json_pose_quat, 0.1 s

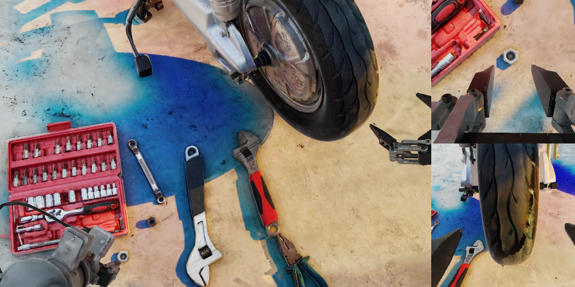R 449 -359 362, 84 34 -42, 38 -93 0, 101. L 363 170 93, 31 -26 -91, -64 -77 0, 38. Camera 103 12 1191, 38 -8 -92, -20 -98 0
{"right": {"position": [0.449, -0.359, 0.362], "rotation": [0.102, -0.827, -0.164, -0.528], "gripper": 0.101}, "left": {"position": [0.363, 0.170, 0.093], "rotation": [0.069, 0.919, -0.335, 0.195], "gripper": 0.038}}

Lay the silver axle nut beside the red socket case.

{"left": {"position": [0.354, 0.173, 0.124], "rotation": [0.072, 0.918, -0.336, 0.198]}}
